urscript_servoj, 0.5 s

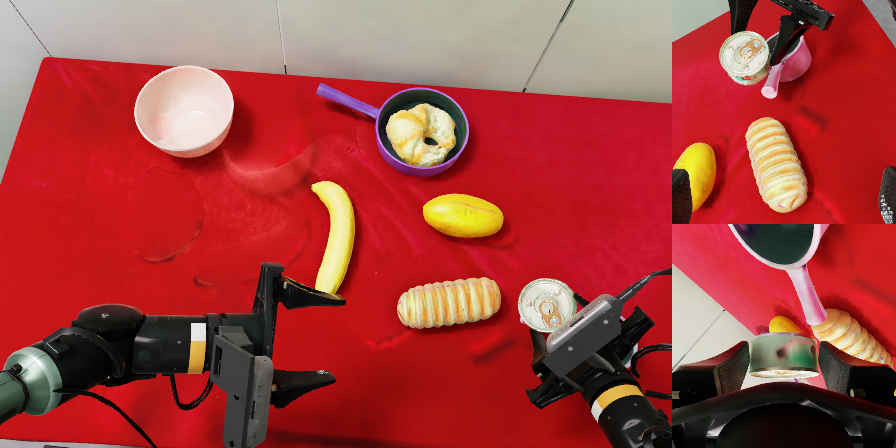R joints -9 64 -3 -49 -23 -10, 241 -286 126, 75 16 -64, -57 65 -50, 63. L joints -31 85 -27 69 -51 -5, 182 5 219, 15 -91 -39, -87 7 -49, 82. Camera 73 -12 863, 35 2 -93, 7 -100 0
servoj([-0.1628, 1.1126, -0.0520, -0.8601, -0.3976, -0.1825]) # right
rq_move(94) # right
servoj([-0.5459, 1.4750, -0.4646, 1.2052, -0.8865, -0.0829]) # left
rq_move(46) # left

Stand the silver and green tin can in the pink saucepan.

servoj([-0.7112, 1.2312, -0.0460, -1.3292, -0.6236, 0.2288]) # right
rq_move(107) # right
rq_move(44) # left
